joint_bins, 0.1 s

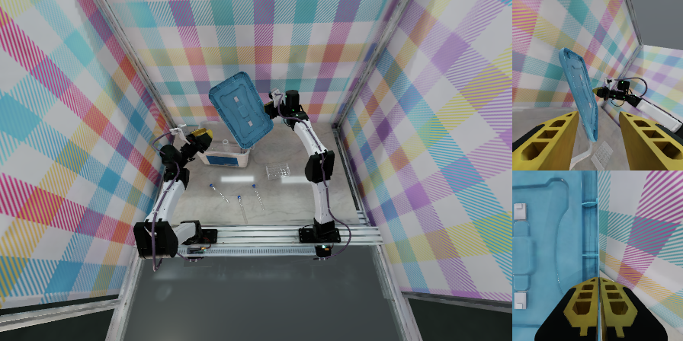R joints 16 133 134 -20 -30 -9, 608 -51 307, 65 70 -29, 72 -69 -3, 1. L joints 1 64 45 33 39 -38, 360 212 390, 78 -60 18, -61 -64 47, 50. Camera -173 -3 963, 51 1 -86, -1 -100 -2

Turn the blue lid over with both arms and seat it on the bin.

132 129 128 137 127 127 0 128 128 128 128 128 128 136
